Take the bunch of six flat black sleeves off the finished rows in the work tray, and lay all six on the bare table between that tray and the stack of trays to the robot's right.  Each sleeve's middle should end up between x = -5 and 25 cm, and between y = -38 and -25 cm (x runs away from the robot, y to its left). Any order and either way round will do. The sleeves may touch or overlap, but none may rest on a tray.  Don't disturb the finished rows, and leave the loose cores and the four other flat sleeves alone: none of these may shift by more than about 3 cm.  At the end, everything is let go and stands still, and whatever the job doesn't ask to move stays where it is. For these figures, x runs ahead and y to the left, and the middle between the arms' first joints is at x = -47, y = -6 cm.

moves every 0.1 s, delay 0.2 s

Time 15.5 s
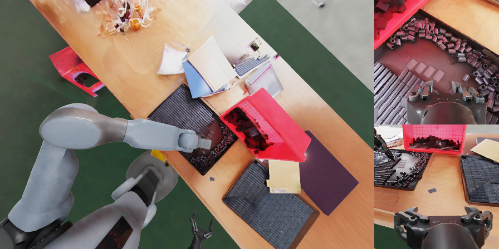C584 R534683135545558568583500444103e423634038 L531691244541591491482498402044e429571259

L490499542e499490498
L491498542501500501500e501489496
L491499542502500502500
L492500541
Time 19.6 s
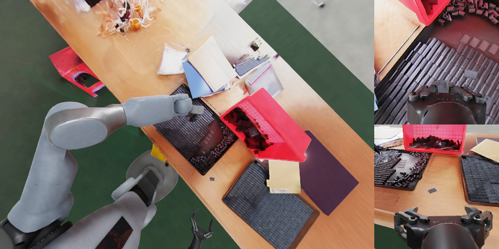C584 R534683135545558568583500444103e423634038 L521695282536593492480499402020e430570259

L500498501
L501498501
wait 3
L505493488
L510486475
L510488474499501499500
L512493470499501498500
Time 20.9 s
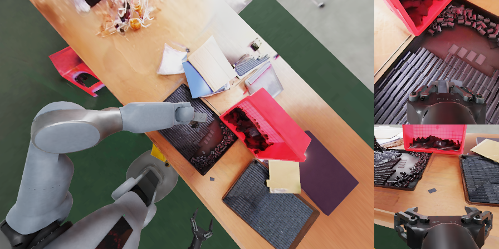C584 R534683135545558568583500444103e423634038 L527691268539592493482500402020e430566257

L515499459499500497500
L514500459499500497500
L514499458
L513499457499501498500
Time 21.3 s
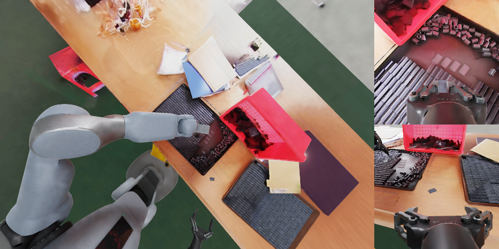C584 R534683135545558568583500444103e423634038 L533691253543590494484501401020e434564254

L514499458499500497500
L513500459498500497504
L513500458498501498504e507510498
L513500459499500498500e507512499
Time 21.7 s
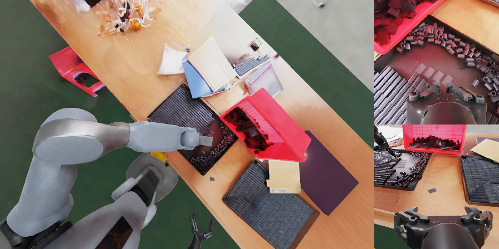C584 R534683135545558568583500444103e423634038 L537691240546589493485500401013e436565253

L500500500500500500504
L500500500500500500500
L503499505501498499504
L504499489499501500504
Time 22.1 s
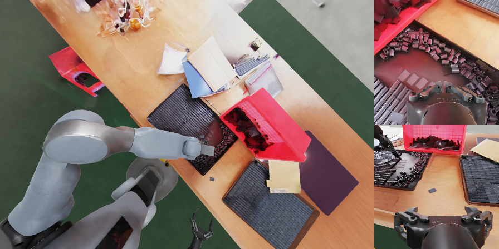C584 R534683135545558568583500444103e423634038 L539691237547588495486501401006e438567253

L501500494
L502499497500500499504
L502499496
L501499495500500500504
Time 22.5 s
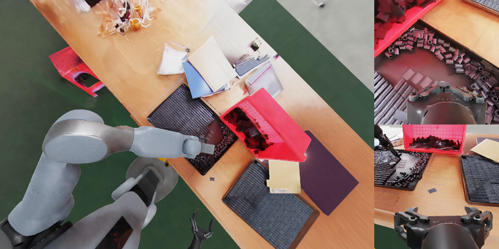C584 R534683135545558568583500444103e423634038 L540691235547588494486501401000e437567253

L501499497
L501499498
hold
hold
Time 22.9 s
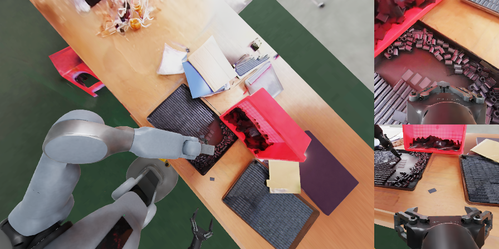C584 R534683135545558568583500444103e423634038 L540691234547588494486501401000e437567253

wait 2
L495502509499498502538
L490504518499495504538
L487505527500493505529
L485506528501493505510
L490504521501495504500
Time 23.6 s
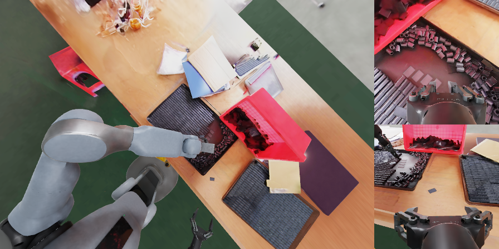C584 R534683135545558568583500444103e423634038 L537691237544590495490499400036e437567253

L492503518501496503500
L492503517500496503500
L491504518500496503500
L492504517501496503500
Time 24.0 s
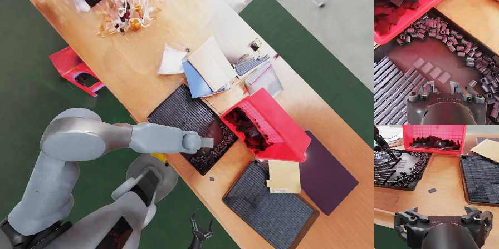C584 R534683135545558568583500444103e423634038 L534693243540592497496499400037e436567254

L494503511501498502500e503494496
L497505507e505496495
L498506505
L498508505
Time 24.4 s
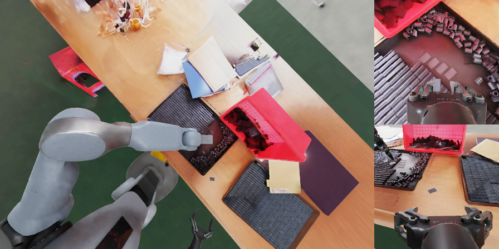C584 R534683135545558568583500444103e423634038 L532693246538593498499499400037e436567254

L497509504
L498509504
L498508504
L497506504
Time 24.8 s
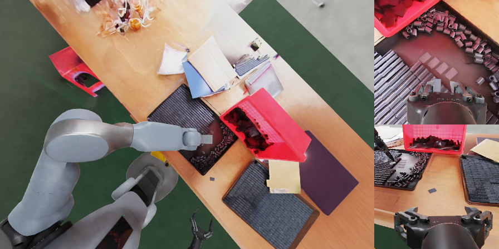C584 R534683135545558568583500444103e423634038 L532696246538593498499499400037e437567253

L498503505
L498502505
L497502505
L497503504
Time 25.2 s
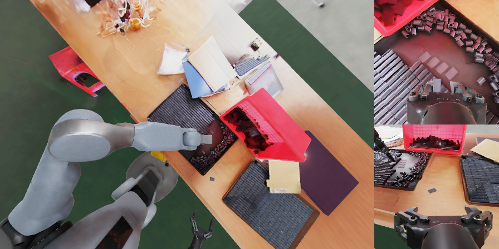C584 R534683135545558568583500444103e423634038 L532696246538593499499499400037e437568253

L498502502
hold
hold
hold
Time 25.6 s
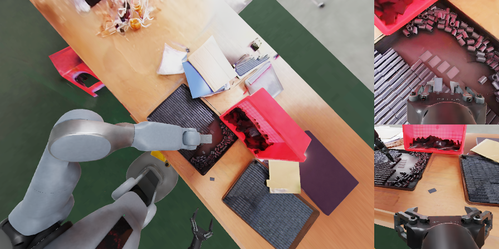C584 R534683135545558568583500444103e423634038 L532697247537593499499499400037e437568253

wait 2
L500503504500501500500
L499505507500502500500
L499506508500502500500
L499504506500502500500
L500502505
L500503503
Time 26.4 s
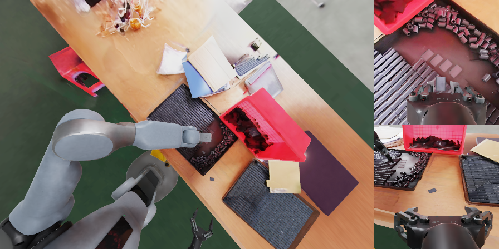C584 R534683135545558568583500444103e423634038 L531699249537593498495500400037e438570254

L500505502
L499507501
L500505500
hold
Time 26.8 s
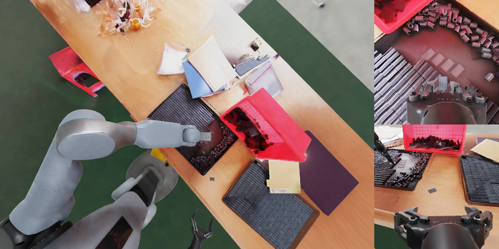C584 R534683135545558568583500444103e423634038 L531701250537593498495500400037e438570254

hold
hold
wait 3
L499501499500501500477
L499501499500501500477
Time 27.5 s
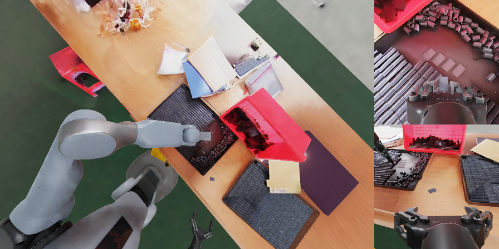C584 R534683135545558568583500444103e423634038 L532701250538593498495500400034e438571254

L499501499500500500483
L499501499500500500494
L499501499500500500494
L499500499500500500494
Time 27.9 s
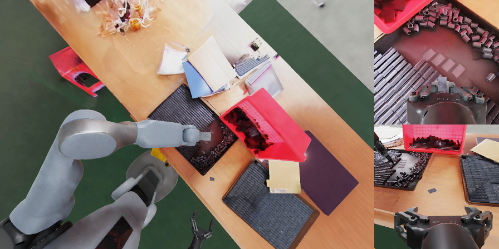C584 R534683135545558568583500444103e423634038 L532701250538593498495500400019e438570254

L499487499500500500504
L499473499
L502475502
L504487500
L501497497
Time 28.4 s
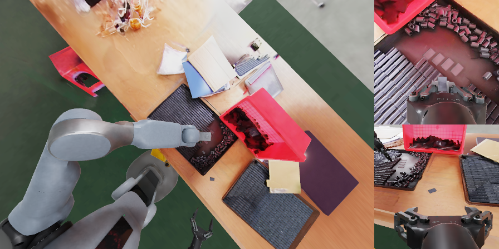C584 R534683135545558568583500444103e423634038 L531695251537593499495501400019e437568254

L502497497
L502497498
L503497498
L502497499
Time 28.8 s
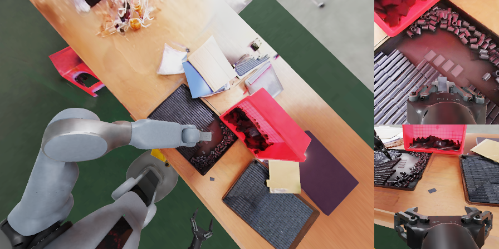C584 R534683135545558568583500444103e423634038 L531695250537593498495500400019e436567254

L502498499
L501498500
hold
hold
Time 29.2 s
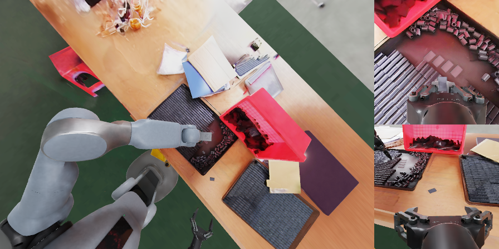C584 R534683135545558568583500444103e423634038 L531695250537593498495500400019e436566254

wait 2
L504494490
L508487481500500499500
L512488470500502497500
L512495466500502497500
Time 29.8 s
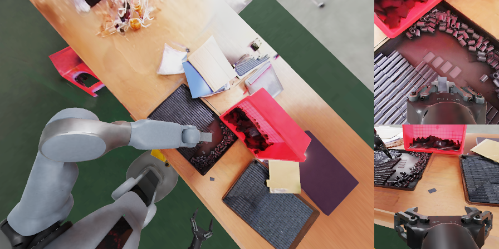C584 R534683135545558568583500444103e423634038 L533692247538592498496500400019e437566253

L511500463499501498500
L513501462499501497500
L512502464500502497500
L511502463500502497500
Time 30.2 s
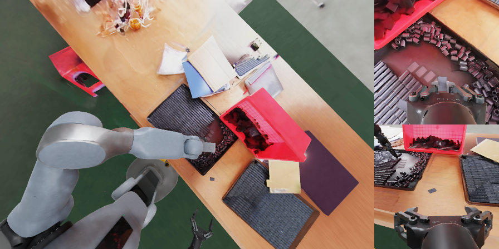C584 R534683135545558568583500444103e423634038 L538690234543590497495499400019e440565250

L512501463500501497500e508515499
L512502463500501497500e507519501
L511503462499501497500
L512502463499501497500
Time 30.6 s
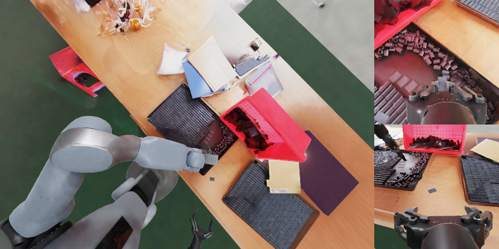C584 R534683135545558568583500444103e423634038 L544690220547588497493500400019e444568248

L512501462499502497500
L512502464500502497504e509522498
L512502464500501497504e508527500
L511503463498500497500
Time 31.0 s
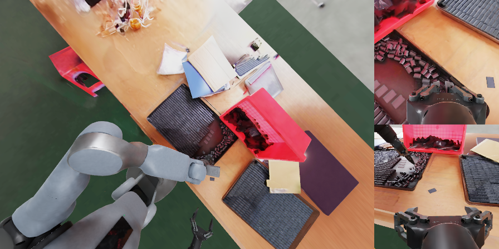C584 R534683135545558568583500444103e423634038 L549690206552586496492501400013e448573246

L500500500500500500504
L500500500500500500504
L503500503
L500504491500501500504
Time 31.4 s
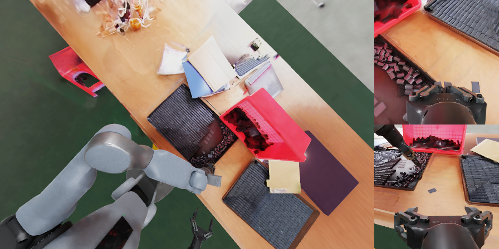C584 R534683135545558568583500444103e423634038 L551690200554584495492500400005e450578246

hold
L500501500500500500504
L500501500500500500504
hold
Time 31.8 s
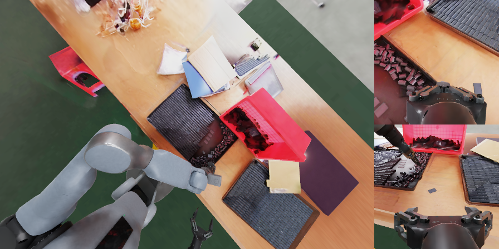C584 R534683135545558568583500444103e423634038 L551690199554584495492499400000e450578246

L496503510501501502538
L493505520501503505538
L493506531501503506530
L494506533502502505511e491503510
L496504522502501503500e494505507
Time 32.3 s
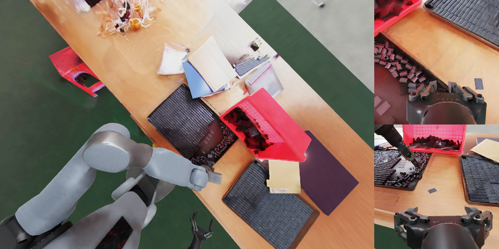C584 R534683135545558568583500444103e423634038 L549691203549587492487499401036e448578247

L497504514500501502500
L497502512500502502500
L496503518501501503500
L496504515
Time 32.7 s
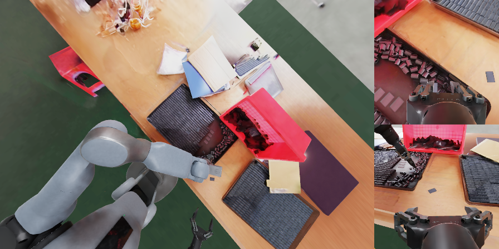C584 R534683135545558568583500444103e423634038 L548693210545589492484499401037e446579249

L499505510
L499508506e503498497
L499509504e504499496
L499508503
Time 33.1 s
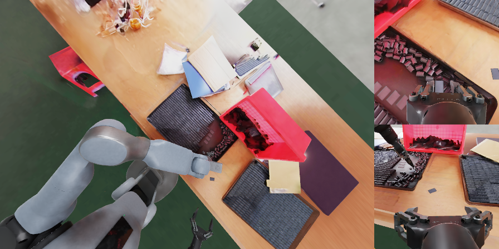C584 R534683135545558568583500444103e423634038 L547694213544590492484499401037e446579249

L499507503
L498509503
L498508503
L499505502
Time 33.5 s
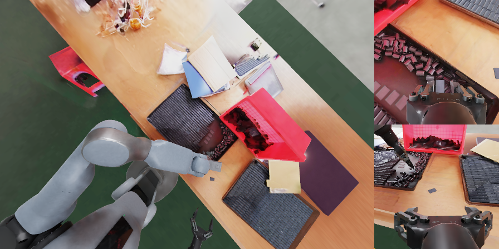C584 R534683135545558568583500444103e423634038 L547697213544590493484500401037e447579248

L499503502
L499503502
L499503503
L499502503
L500501502
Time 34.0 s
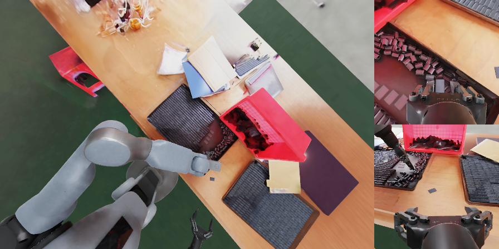C584 R534683135545558568583500444103e423634038 L547698213544590493484500401037e447580248

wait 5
L499502500
L498505501
L497506501
L498506501
L499506500
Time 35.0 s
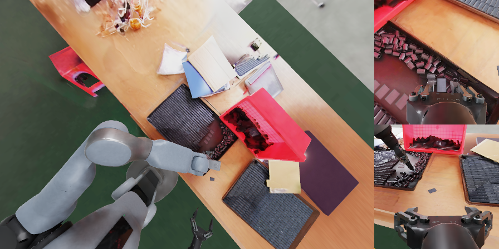C584 R534683135545558568583500444103e423634038 L546699214543590493484500401037e447581248

L499505501
L500505501
L501505500
L500505500
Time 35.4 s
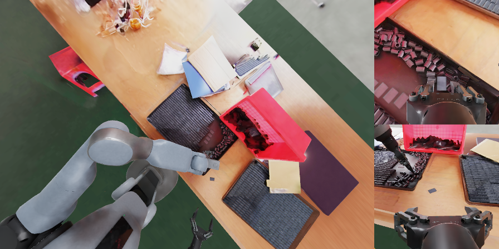C584 R534683135545558568583500444103e423634038 L546701214543590493484500401037e447581248

L500505500
L500500500
hold
L499500500
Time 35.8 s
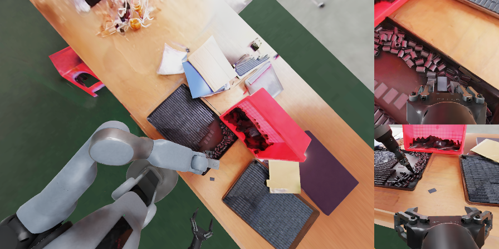C584 R534683135545558568583500444103e423634038 L546702214543590493484500401038e448582248

hold
L500501500
L500502500
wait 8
L499501500500500500495
L499501500500500500495
L500502500500500500494
L500502501500500500494
L500501502500500500494
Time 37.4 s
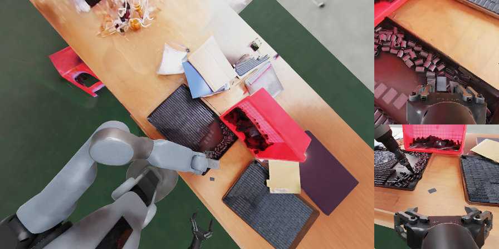C584 R534683135545558568583500444103e423634038 L546702214543590493484500401033e448582248

L500501503501500500494
L500501503501499500494
L500501504501499500494
L500502504501500500494
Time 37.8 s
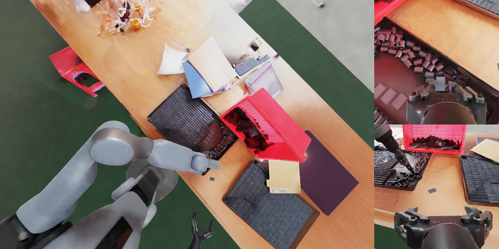C584 R534683135545558568583500444103e423634038 L546702213543590492484499401027e448582248

L499502504501500500494
L498502502500500500494
L498502501500500500494
L498502501500500501494
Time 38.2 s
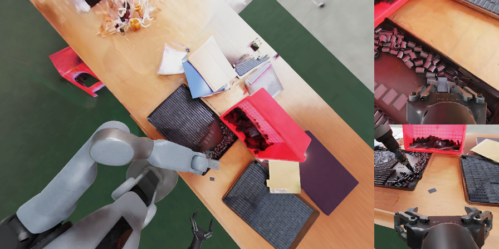C584 R534683135545558568583500444103e423634038 L546702214544590493483500401020e448582248

L499501500500500501494
L499501500500500501495
L499501500500500500507
hold
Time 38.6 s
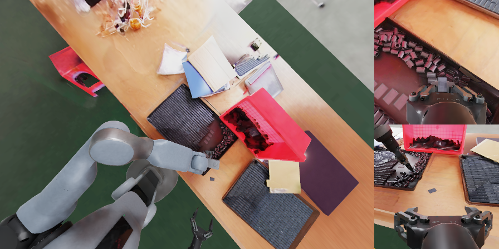C584 R534683135545558568583500444103e423634038 L546702214543590493484500401020e448582248

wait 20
L499497500
L499493500
L502478491500499499500
L508464483499499496500
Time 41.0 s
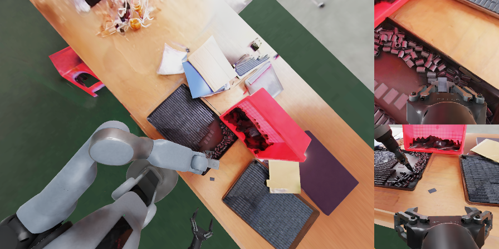C584 R534683135545558568583500444103e423634038 L545701215543590493484500401020e447581248

L515466470498500494500
L516478465498499494500
L515489459499499494500
L516492458499500494500
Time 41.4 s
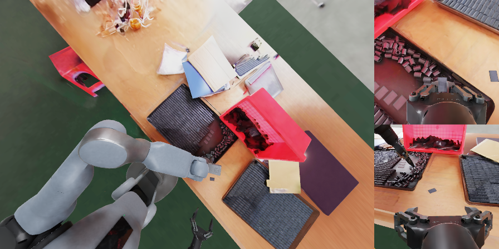C584 R534683135545558568583500444103e423634038 L548692207547588494487501401020e448578247

L514496458498500495500e510521493
L516496459498499494500e509526494
L514503459497499495500
L514505462498500495500
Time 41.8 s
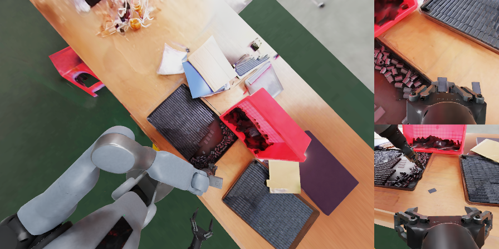C584 R534683135545558568583500444103e423634038 L554693191554584494488501401020e453585243

L511502478499499496500e505524495
L509506487498499497500
L508510490
L507512492e500528498
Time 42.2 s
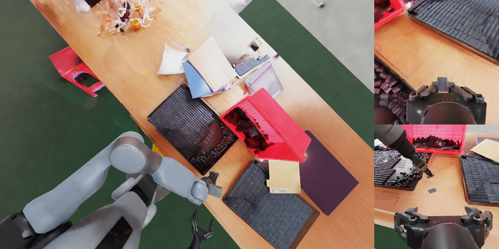C584 R534683135545558568583500444103e423634038 L556697183557582494489501401020e455595241

L506509490
L507505493
L507502494
L507500495
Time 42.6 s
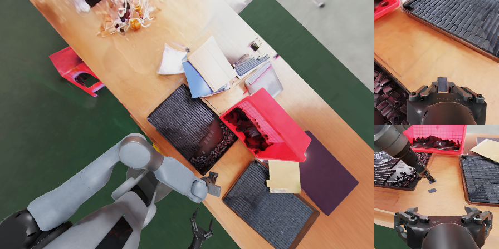C584 R534683135545558568583500444103e423634038 L557703181557582494488500401020e455603241

L506500495
L506499496
L506499495
L506499495
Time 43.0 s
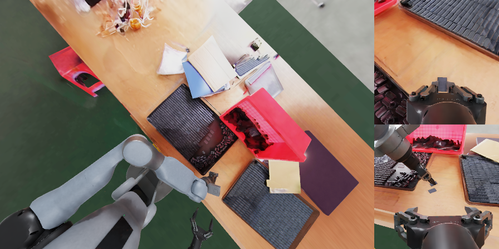C584 R534683135545558568583500444103e423634038 L557705180557582494488500401020e454609240

L505499496
L504498497
L503497498
L503497498
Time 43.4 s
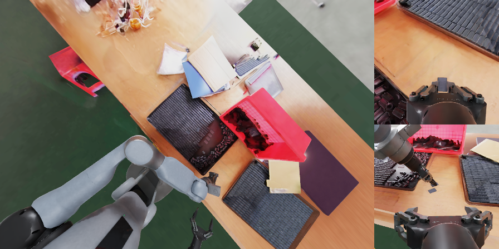C584 R534683135545558568583500444103e423634038 L558706179557582493489500401020e454612240

L503497498
L503497498
L502497498
L502497498
L502497499
L502497499
L502498500
L501498500
hold
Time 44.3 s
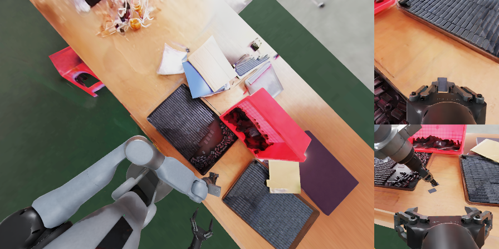C584 R534683135545558568583500444103e423634038 L558706179558581493489499401020e454612239

hold
hold
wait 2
L500499500500500499535
L500497500500500499535
